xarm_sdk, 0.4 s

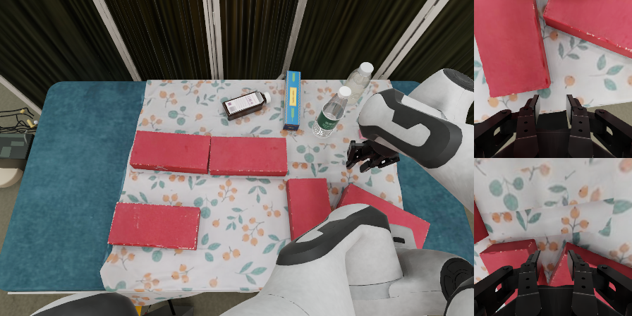R 515 -342 117, -15 20 -97, -14 -97 -18, 34. L 254 -297 122, 10 4 -99, -11 -99 -5, 34. Camera 222 -9 852, 38 0 -93, 4 -100 1
right.set_servo_cartesian([515.5, -341.5, 116.8, -169.7, 9.8, -6.3])
right.set_gripper_position(341)
left.set_servo_cartesian([253.7, -297.1, 121.6, -177.1, -5.6, -6.8])
left.set_gripper_position(344)

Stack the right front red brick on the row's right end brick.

right.set_servo_cartesian([486.4, -396.0, 112.6, -168.0, 11.0, -14.3])
right.set_gripper_position(401)
left.set_servo_cartesian([272.7, -329.6, 111.3, -179.4, -7.6, -16.6])
left.set_gripper_position(394)
